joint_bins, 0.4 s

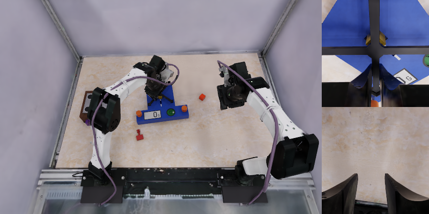R joints 12 77 69 -57 1 1, 281 -249 170, 39 7 -92, 19 -98 0, 40. L joints -30 120 101 -53 4 8, 385 76 86, 22 -21 -95, -63 -77 3, 10. Camera -169 10 967, 49 4 -87, 0 -100 -4

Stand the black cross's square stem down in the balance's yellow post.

128 128 128 128 128 128 115 128 128 128 128 128 128 0
